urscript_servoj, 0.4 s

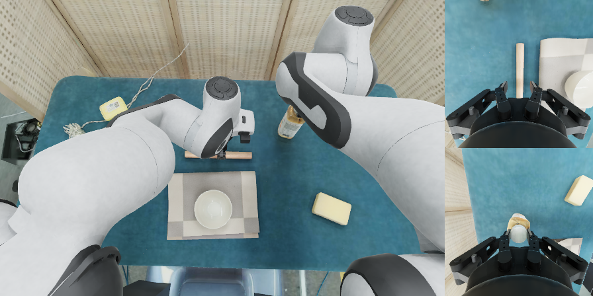R joints -2 26 5 -97 -3 123 45, 666 -219 200, 0 0 -100, -100 -8 0, 37. L joints -19 26 -5 -115 3 141 14, 556 12 95, -1 0 -100, -100 -9 1, 55. Camera 256 -20 862, 36 3 -93, 10 -99 0
servoj([-0.0352, 0.4608, 0.0915, -1.6964, -0.0523, 2.1536, 0.7856]) # right
rq_move(144) # right
servoj([-0.3277, 0.4589, -0.0858, -2.0047, 0.0583, 2.4568, 0.2512]) # left
rq_move(90) # left

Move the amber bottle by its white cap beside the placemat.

servoj([-0.0362, 0.4348, 0.0938, -1.7209, -0.0480, 2.1530, 0.7829]) # right
rq_move(255) # right
servoj([-0.3291, 0.4589, -0.0844, -2.0047, 0.0583, 2.4568, 0.2512]) # left
rq_move(89) # left
